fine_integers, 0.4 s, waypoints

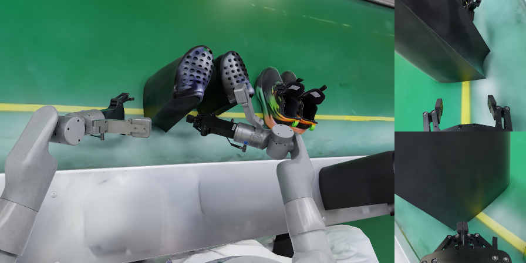R 467 -325 51, 45 72 -54, 68 -66 -32, 0. L 487 -152 27, 33 -81 -49, -88 -8 -46, 70. Camera 157 203 926, 26 -51 -82, -16 -86 49
46721,-32516,5079,-22036,-7144,-9722,0,48745,-15207,2669,15900,-18958,13754,7040

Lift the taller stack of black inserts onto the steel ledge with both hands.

47588,-32462,3059,-22618,-5873,-11845,0,50535,-16830,2367,15696,-18865,13950,7040
